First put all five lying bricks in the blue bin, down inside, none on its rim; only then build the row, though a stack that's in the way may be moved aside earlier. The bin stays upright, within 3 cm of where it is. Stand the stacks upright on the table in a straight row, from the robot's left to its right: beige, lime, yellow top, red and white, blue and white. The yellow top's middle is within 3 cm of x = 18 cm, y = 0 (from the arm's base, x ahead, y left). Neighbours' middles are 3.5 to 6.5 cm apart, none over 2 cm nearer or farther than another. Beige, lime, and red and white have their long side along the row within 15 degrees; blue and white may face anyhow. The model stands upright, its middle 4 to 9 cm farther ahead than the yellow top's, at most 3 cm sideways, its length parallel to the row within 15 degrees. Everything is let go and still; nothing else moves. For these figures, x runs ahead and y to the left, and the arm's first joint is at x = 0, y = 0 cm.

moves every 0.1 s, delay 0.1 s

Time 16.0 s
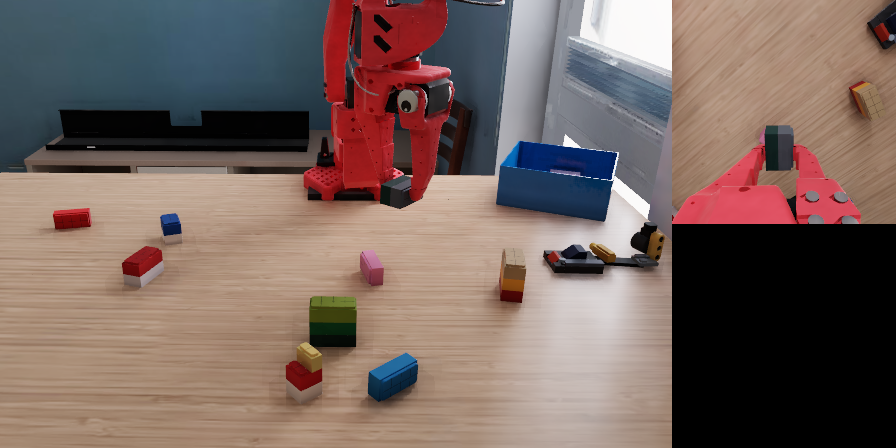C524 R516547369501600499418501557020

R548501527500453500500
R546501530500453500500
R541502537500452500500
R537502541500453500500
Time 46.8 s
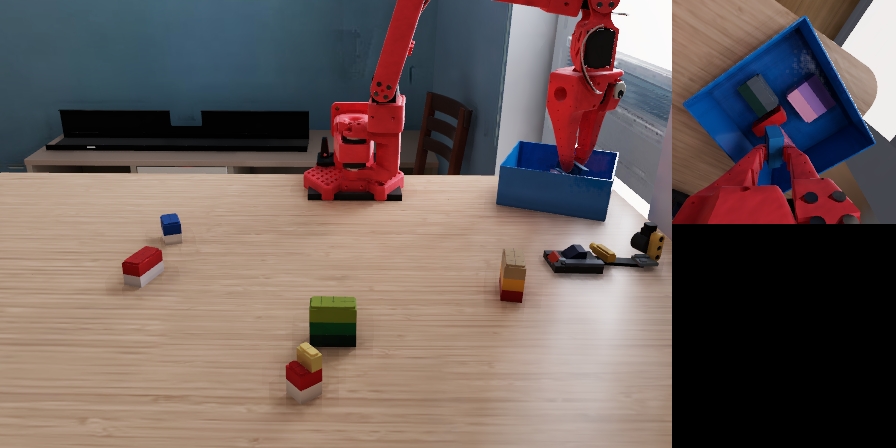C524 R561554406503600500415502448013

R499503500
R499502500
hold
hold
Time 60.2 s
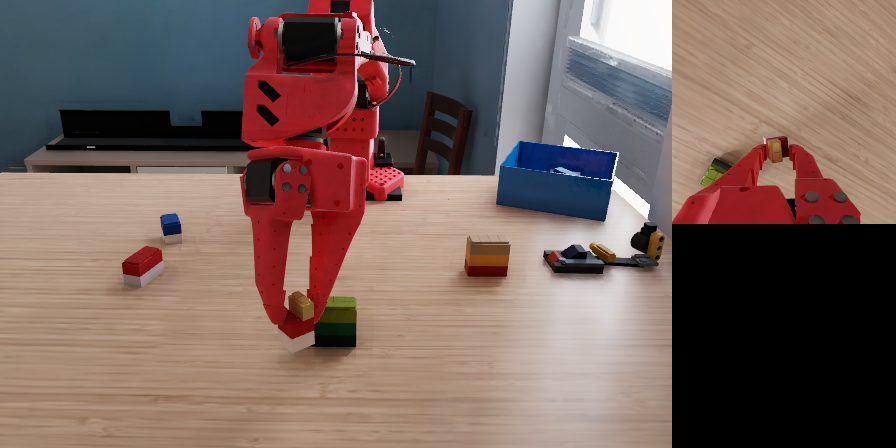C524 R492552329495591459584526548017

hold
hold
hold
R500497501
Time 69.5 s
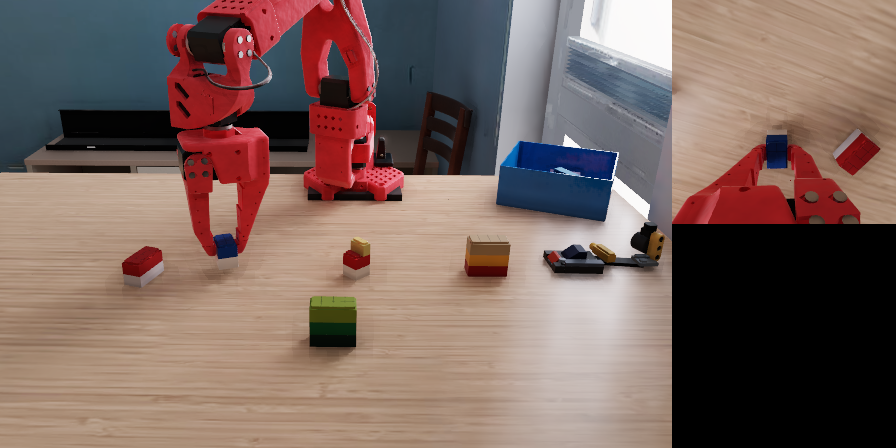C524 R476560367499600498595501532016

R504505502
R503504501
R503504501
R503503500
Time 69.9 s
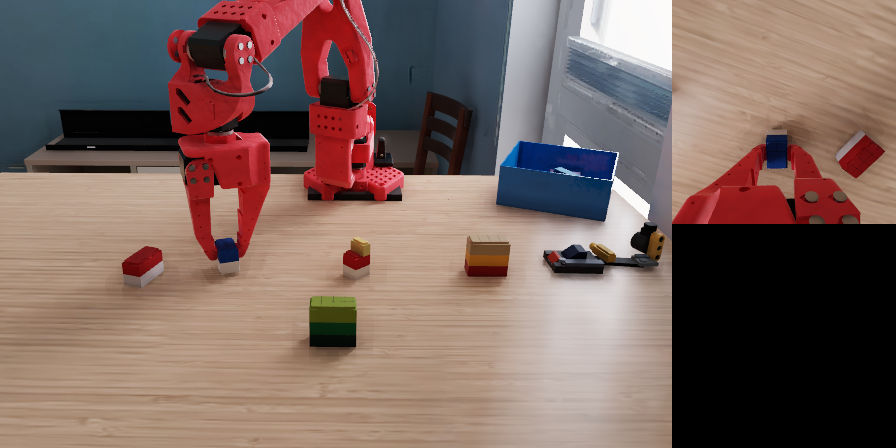C524 R476561367500600498595501532016

R503503500
R502502500
R502502501
hold
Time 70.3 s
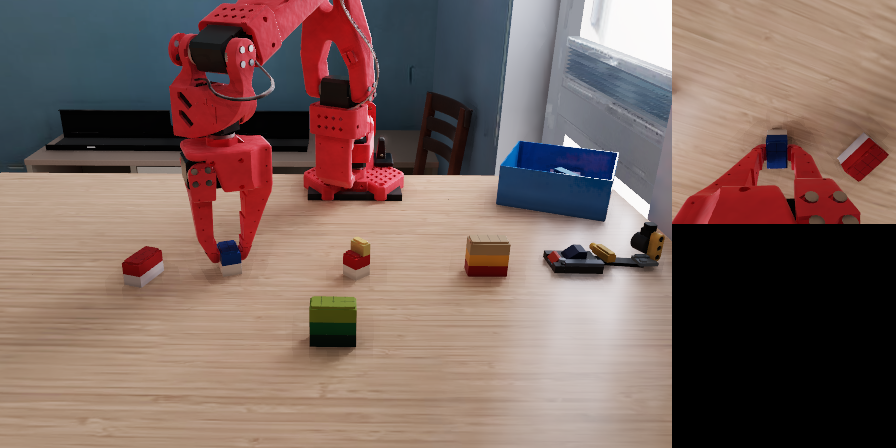C524 R476561367500600499595500533016

hold
hold
R500500500500500500529
R501499500499500500529
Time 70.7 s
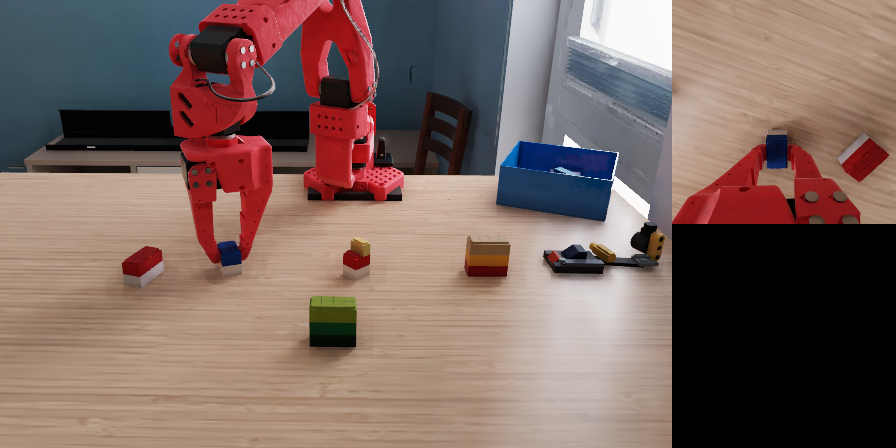C524 R476561367500600499595500533020

R501498500499500501521
R502498500499499500505
R501494499
R499488498
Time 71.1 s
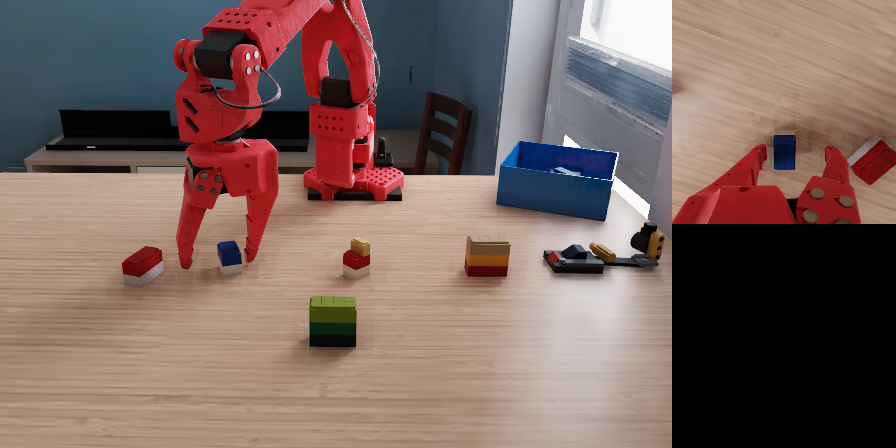C524 R478562368501600501594499533044

R496483498498502501500
R494478497497505501500
R485485495498516501500
R476492493499526501500
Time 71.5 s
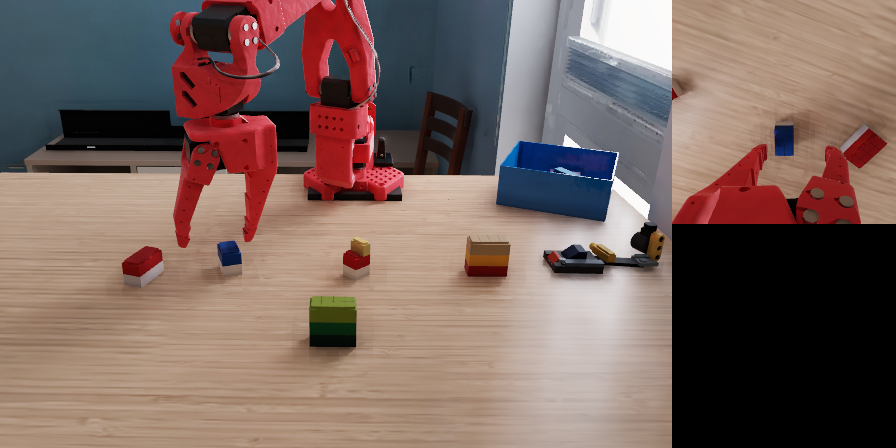C524 R477556367500600500596500528044

R469496495501534500500
R464496494500538500500
R470498496500530500500
R478499499500520500500
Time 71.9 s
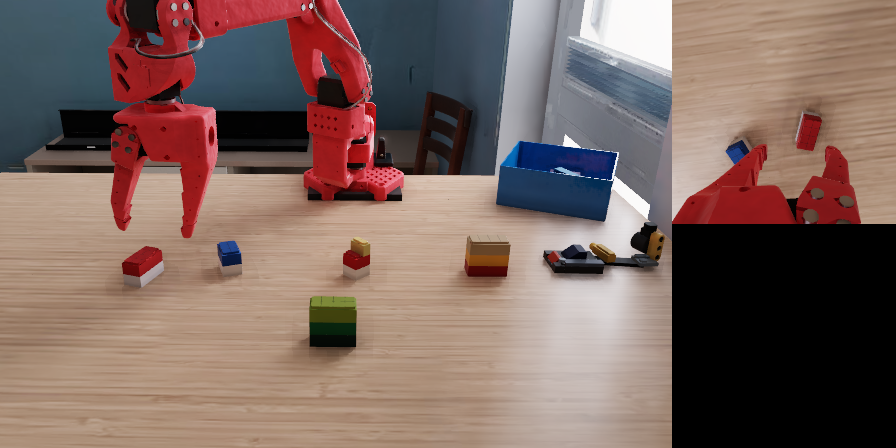C524 R465554363500600499598500482044

R489499501500510500500
R495499502500503500500
R497499502
R497499502
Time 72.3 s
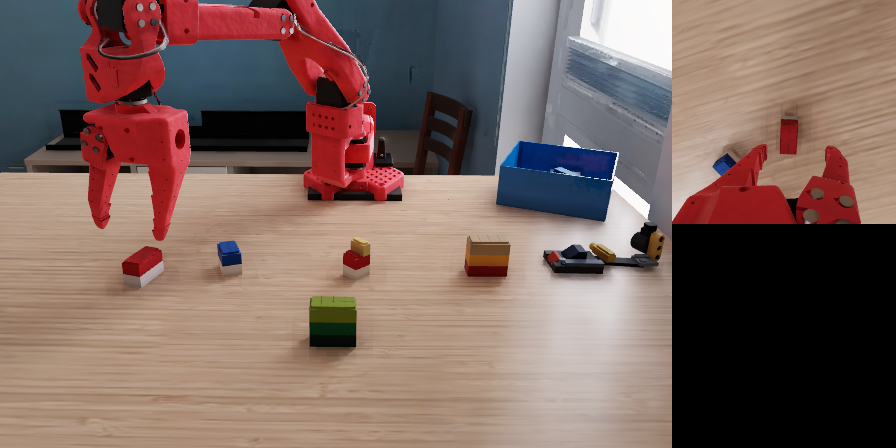C524 R462554363500600499595500470044

R498499502
R498499502
R498499501
R498499501
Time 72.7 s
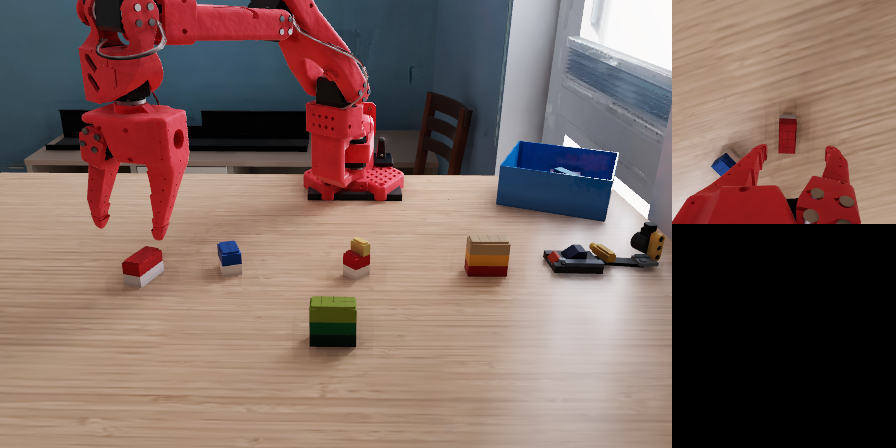C524 R461554363500600499595500469044

hold
hold
hold
R501505499500501500495
R502510498499500501495
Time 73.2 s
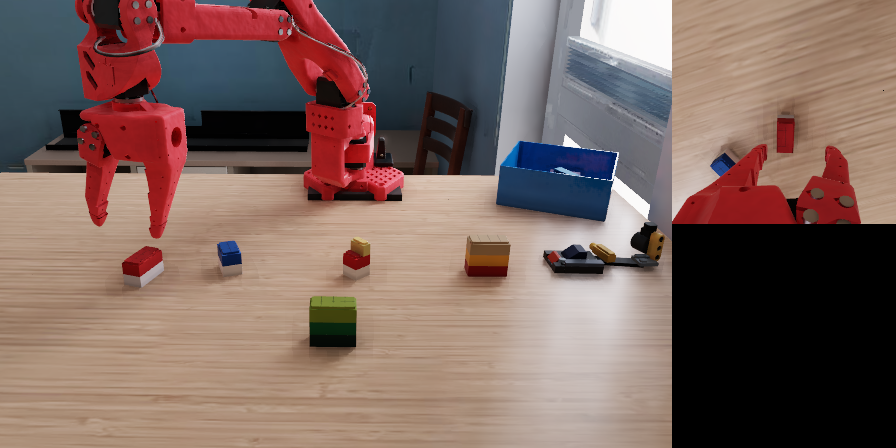C524 R461554363500600499595500469043

R502516499499500500491
R502519499500500500491
R501513498499500501491
R501508499499500500491
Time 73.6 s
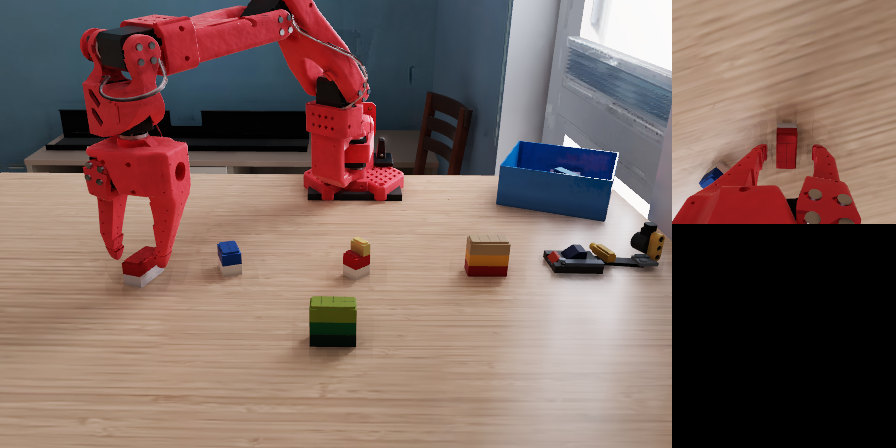C524 R461561364501600500595499468033

R497502500499501501491
R494499501499503501491
R496499501500502500491
R498500500500501500491
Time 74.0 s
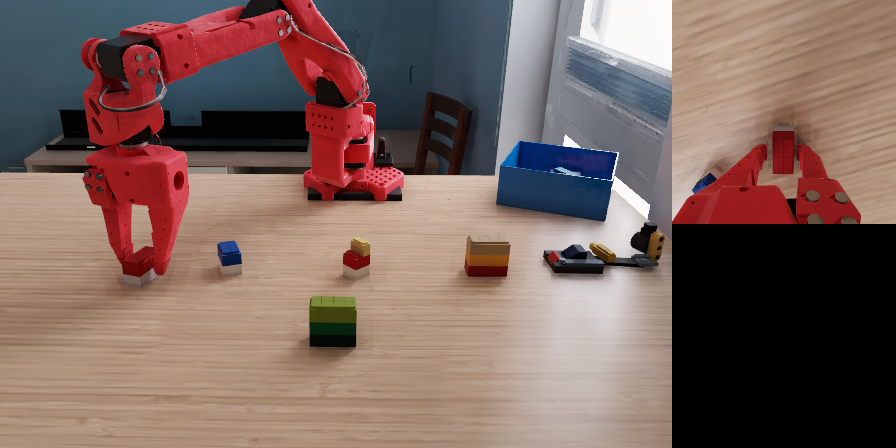C524 R460562364500600499594500467021

R500496499500500500491
R500491499499500501492
R499484499499500501495
R499479499499500501495
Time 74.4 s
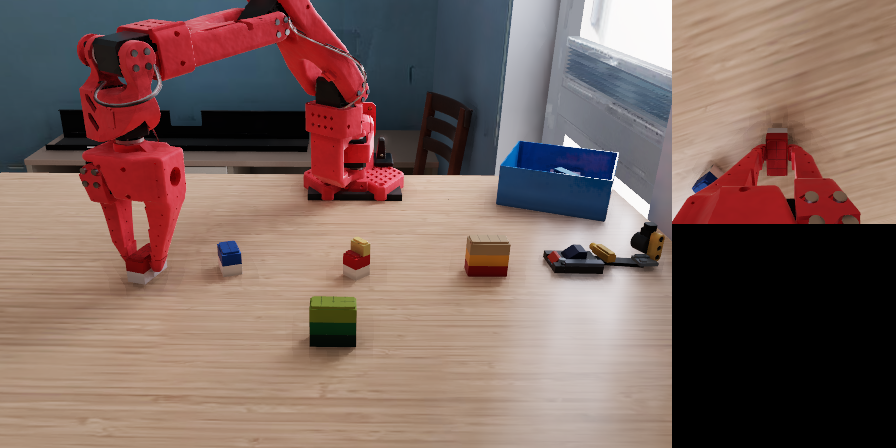C524 R460560364501600500594499467016

R499481498499500501505
R499485499
R500492499
hold
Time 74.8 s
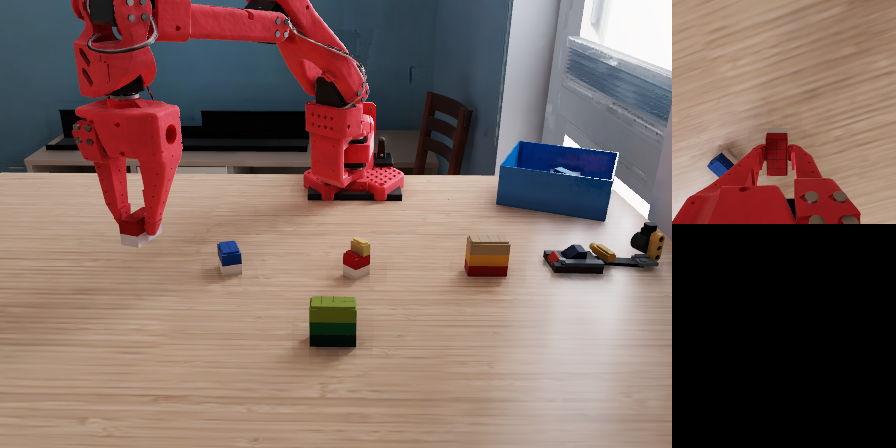C524 R460553364500600499594500467016

hold
hold
R503500499500496500500
R506499497499491501500
R515500497499477501500
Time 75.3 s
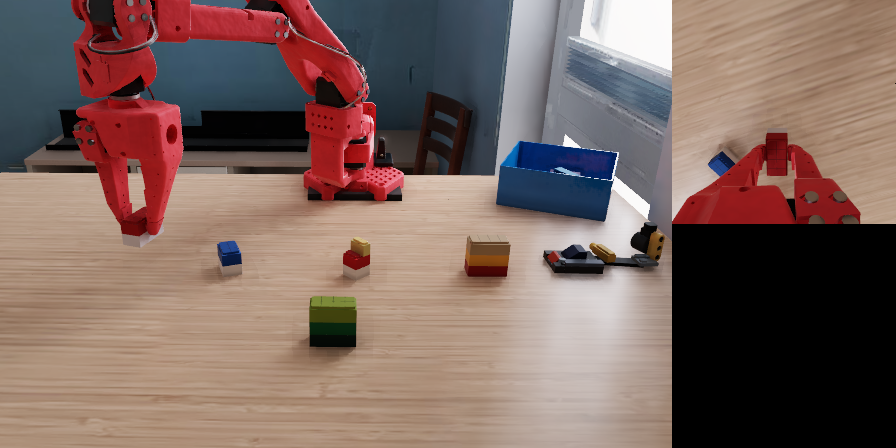C524 R461553364501600500595499468016

R522497497498466501500
R528497498499460501500
R528498498498457501500
R528498499498456501500
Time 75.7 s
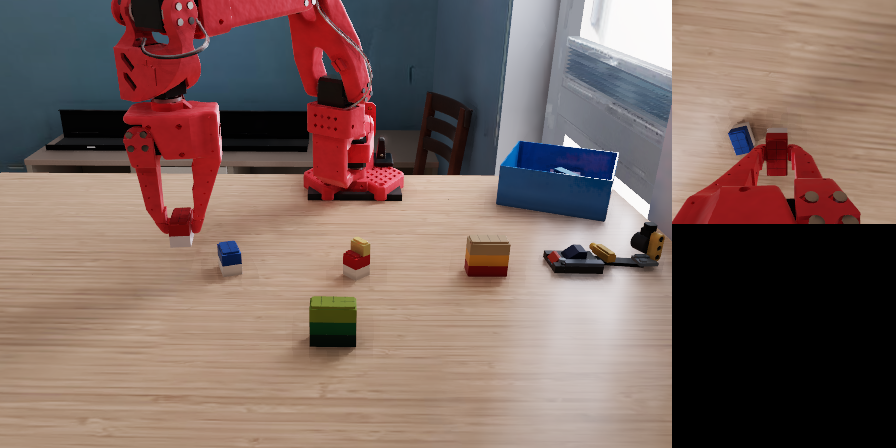C524 R469554365501600501598499517016

R527498500499456501500
R526498500498457501500
R525499500498457501500
R525499501498456500500
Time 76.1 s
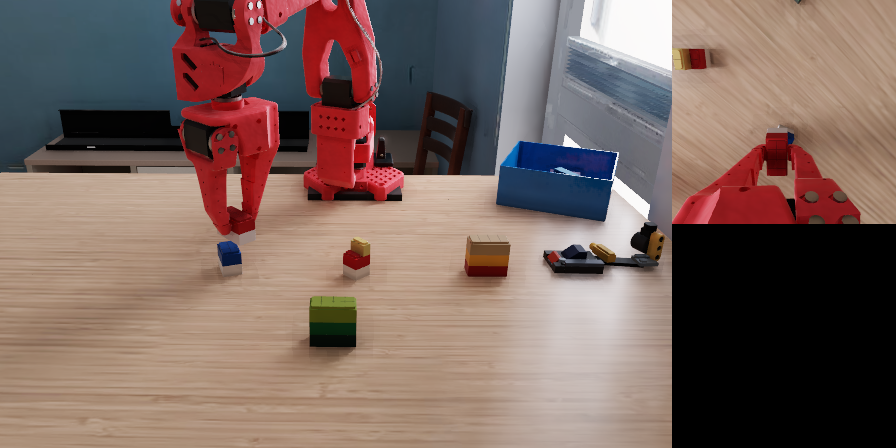C524 R480554365501600501568498574016

R524499502498456500500
R520505501498462500500
R517511501498468500500
R511516501499482500500
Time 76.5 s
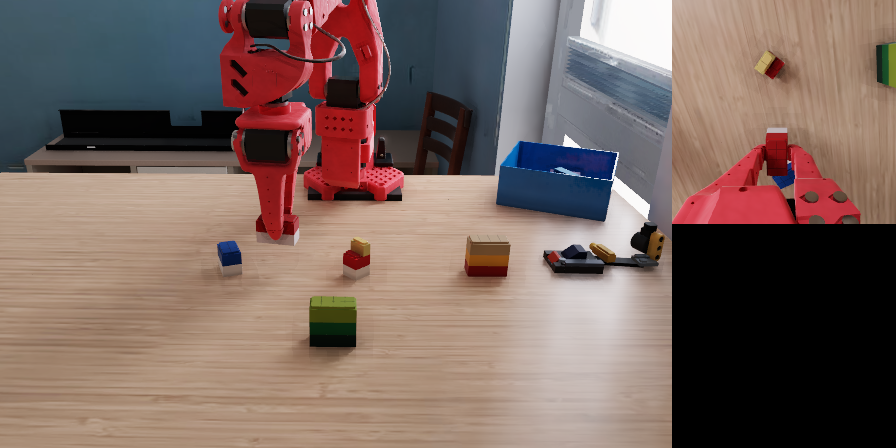C524 R489556366501600501515499599016

R505518500499493500500
R503514500500496500500
R503510501
R502505499
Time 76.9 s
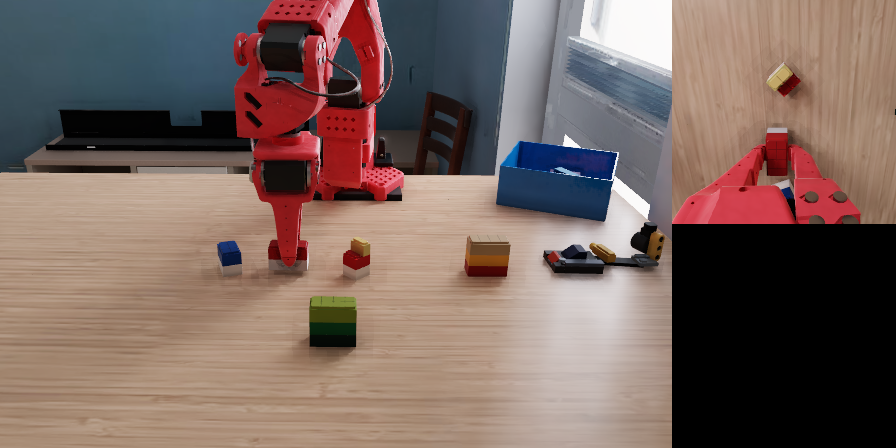C524 R490561366500600499504501600016

R502502499
R502501499
R502501500
R502501500
R502501500
hold
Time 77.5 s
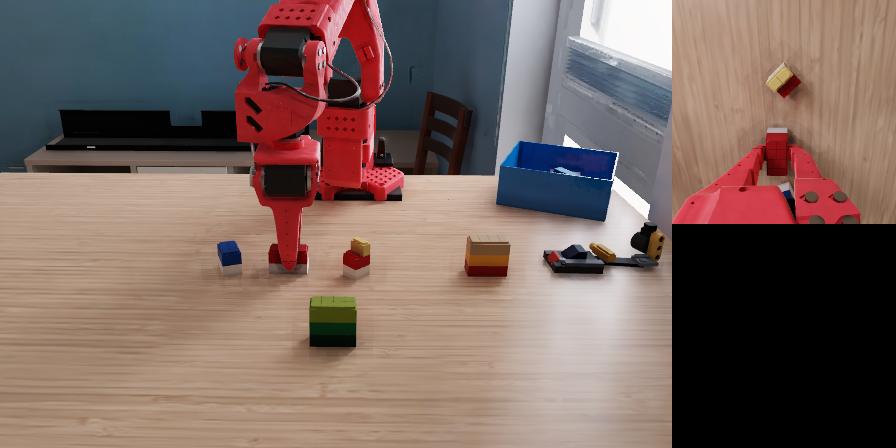C524 R490562366500600499504501600016

hold
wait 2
R501500500499500500529
R500500500499500500529
R498498501499501500520
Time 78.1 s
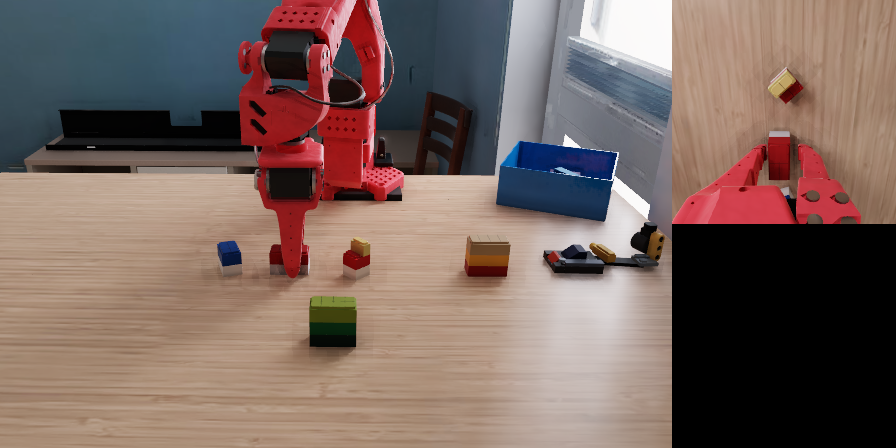C524 R491562366500600500502500600032

R497498502499502500505
R498493501
R498487499
R499477497
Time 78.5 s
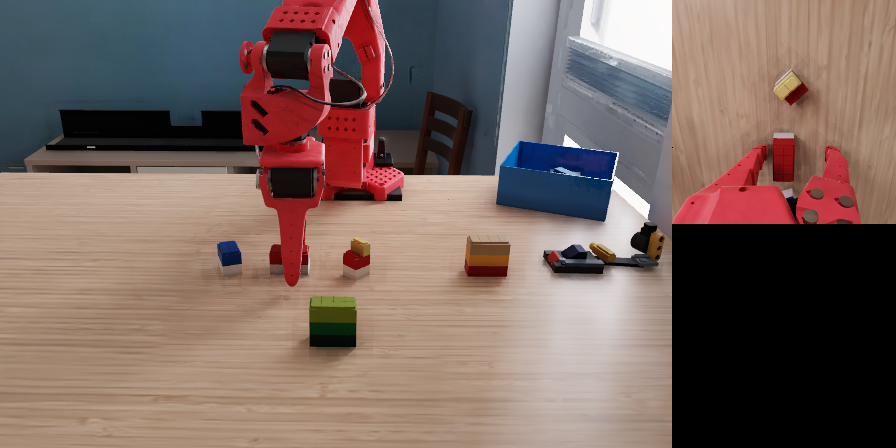C524 R491562367501600501502499600044

R499469494
R502477479495501501500
R505489466493500502500
R512496456494499501500
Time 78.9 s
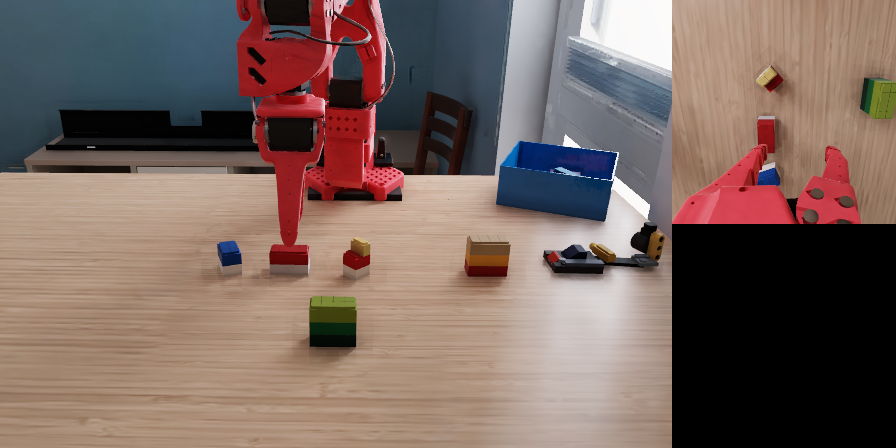C524 R492552361499600496501504600044

R516496449493500500500
R515498460495500500500
R511499473497500500500
R505499486
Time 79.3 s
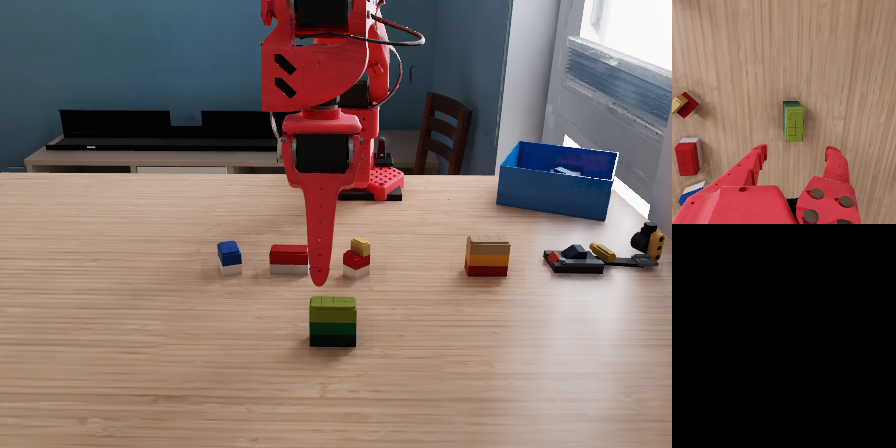C524 R497551343499599488499512599044

R501500496
hold
R499498500
hold
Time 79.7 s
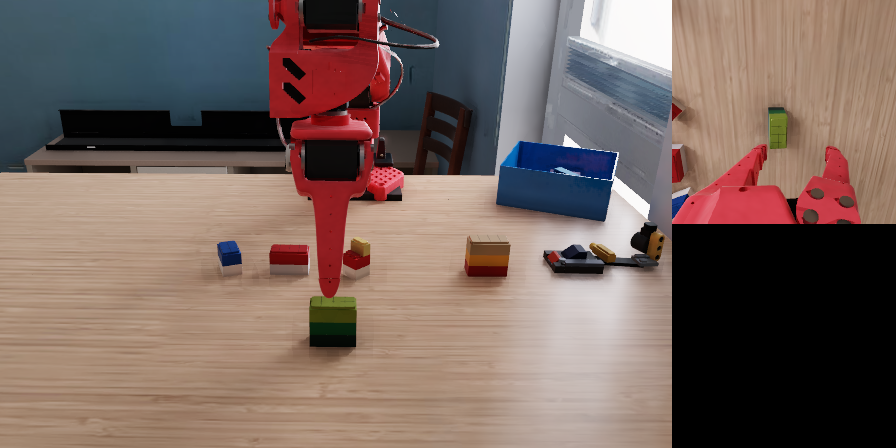C524 R498551341499599487499513599044

hold
hold
hold
hold
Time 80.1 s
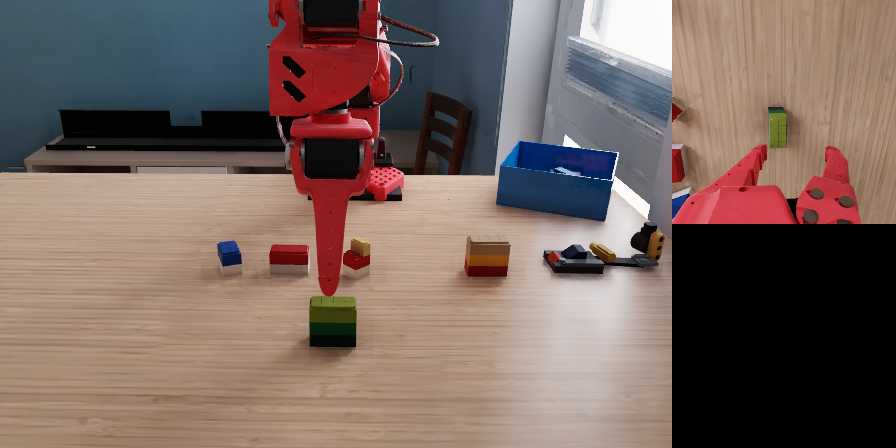C524 R498551341499599487500513599044

hold
hold
R501508501501504499495
R503516501502507499495
R502521501504504499491
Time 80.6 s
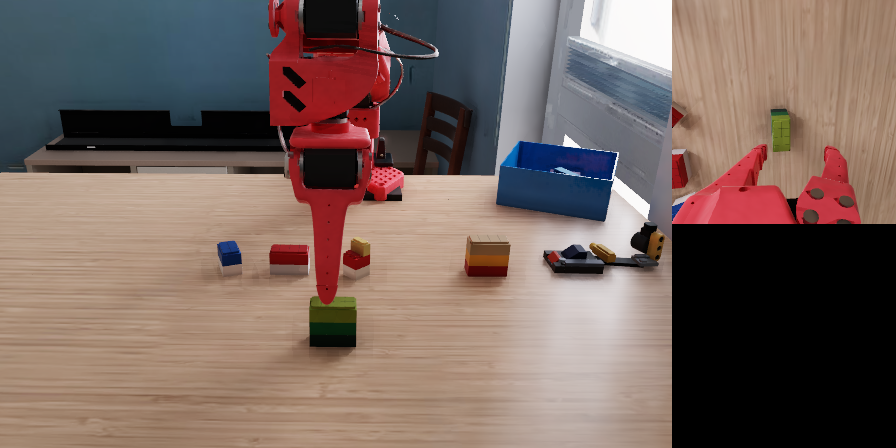C524 R498553342500599489505511599042

R502521500503501500491
R502518499502500500491
R501511498501499500491
R501505497500499500491
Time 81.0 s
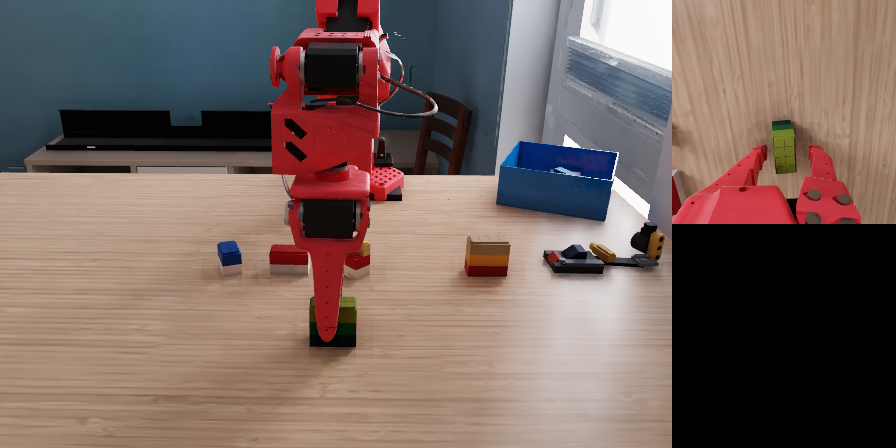C524 R499560342500600493508507599030

R501501496500499500491
R502501496500499500491
R501503499501499500491
R501496499498499500491
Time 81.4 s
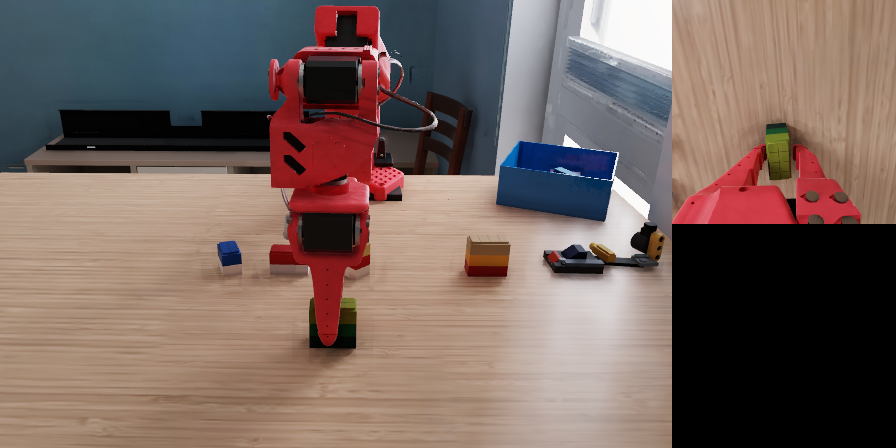C524 R498561340500600492508508599019

R502490499495499500492
R501482499495499500495
R501475498495499500495
R501479498495499500505
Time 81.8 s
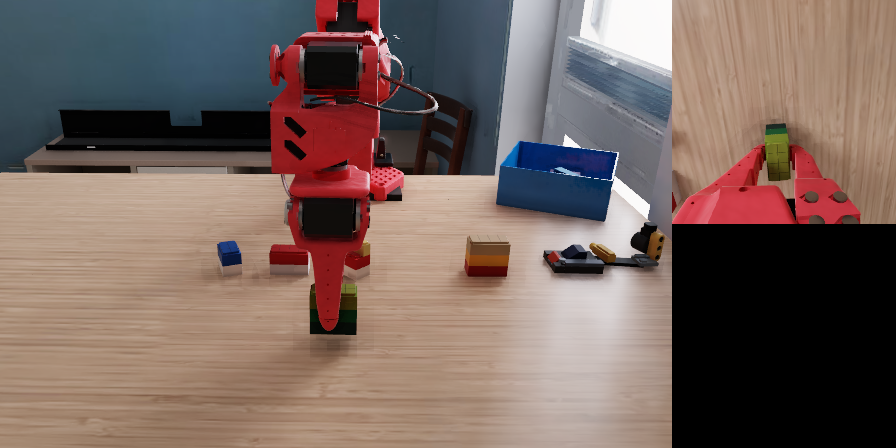C524 R498558341500600491508509599017

R501483497493499500500
R501490498496499500500
R502496499
R502498499
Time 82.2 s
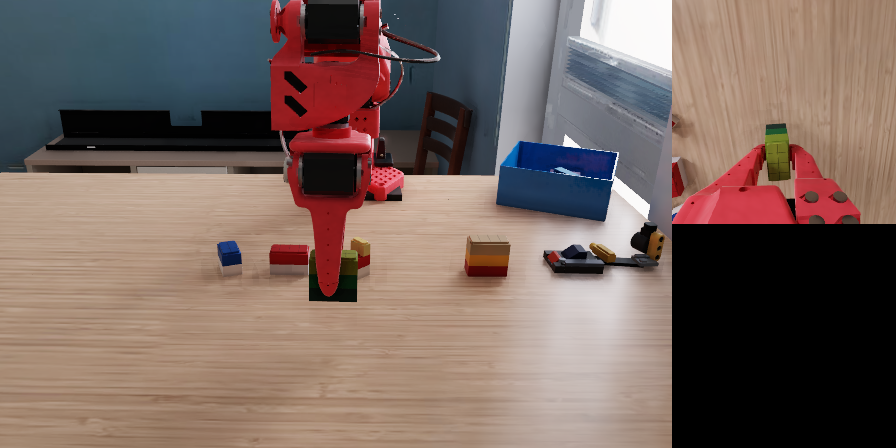C524 R498553340499599486508514599017

R501498499
R501498499
R501498499
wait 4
R506500505
R511501511
R524503529502498499500
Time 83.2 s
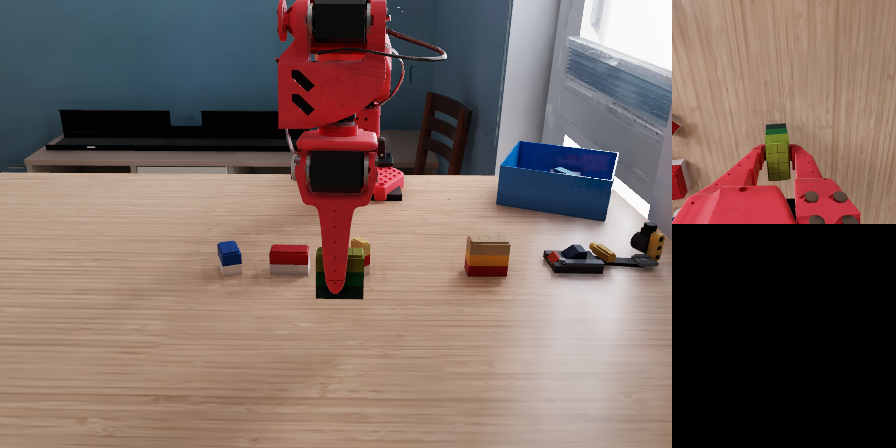C524 R500553342500599486507514599017

R534505544504497499500
R534507550505497499500
R528508549504497499500
R516513532503498500500
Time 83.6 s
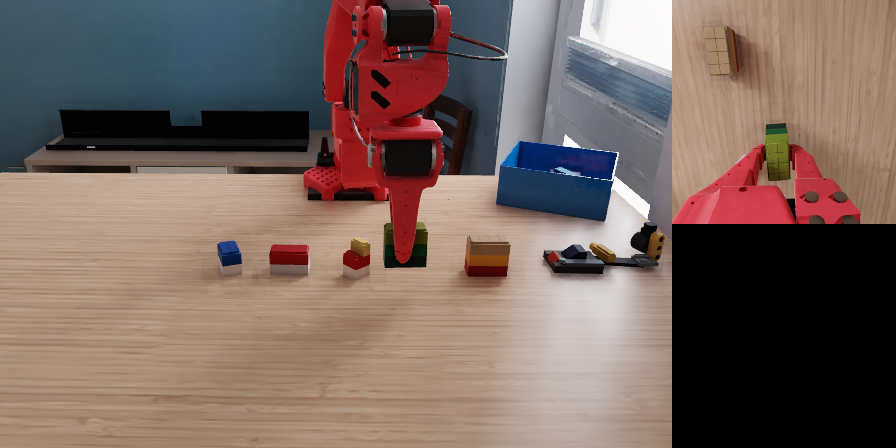C524 R513555359502600492504508600017

R508516516
R502515508501500500500
R500512504502499500500
R500507501
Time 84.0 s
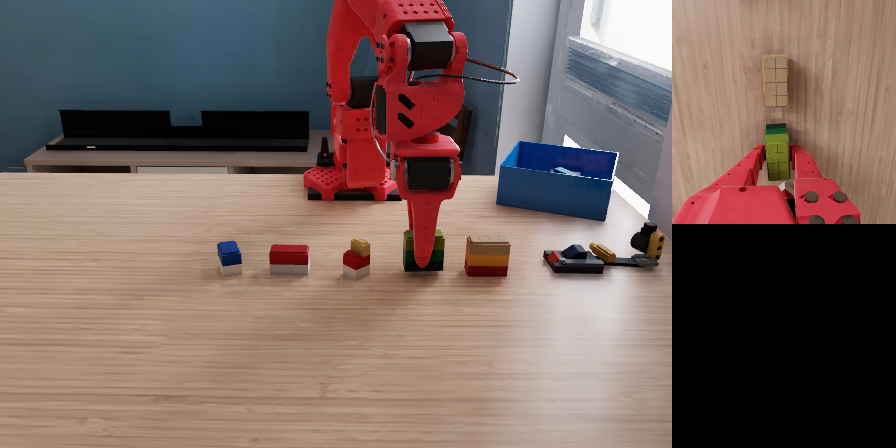C524 R517561365502600493502507600017

R500504502
R499503502
R499502502
R499502502
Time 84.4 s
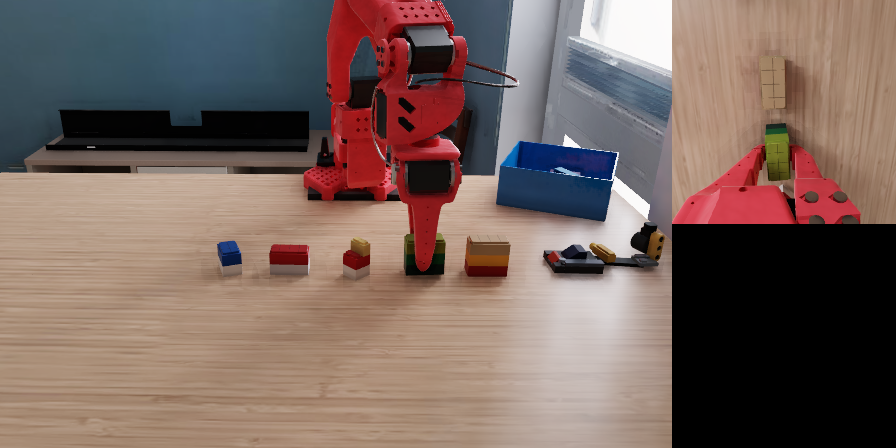C524 R517561365503600493502507600017

R499502501
hold
hold
hold
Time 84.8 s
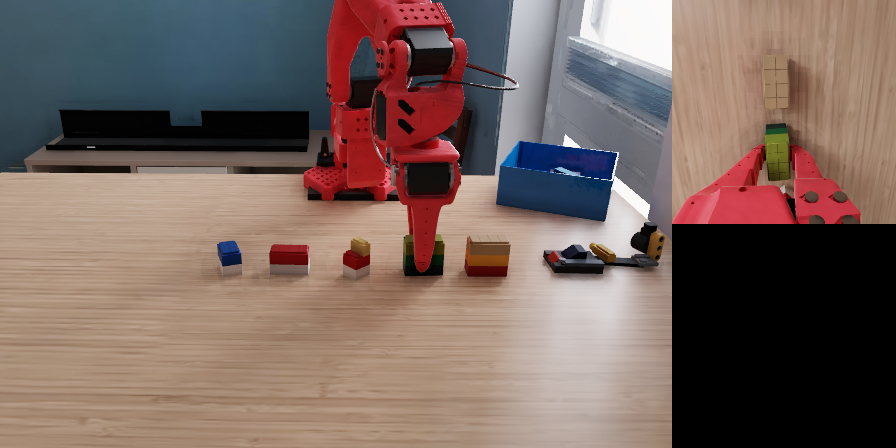C524 R517561365502600493502506600017

hold
R500500500499500500539
R500498499499501500539
R500498500499500500528
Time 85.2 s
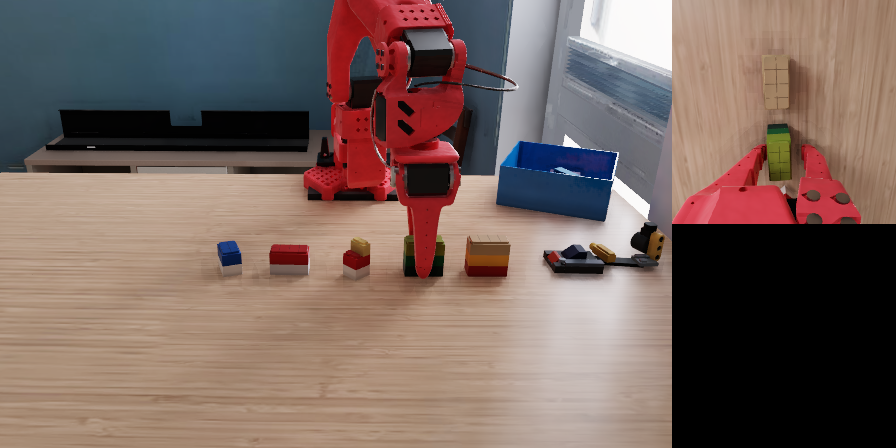C524 R517562366502600493502507600036

R500499502499499500509
R501493501
R501486499
R510476500
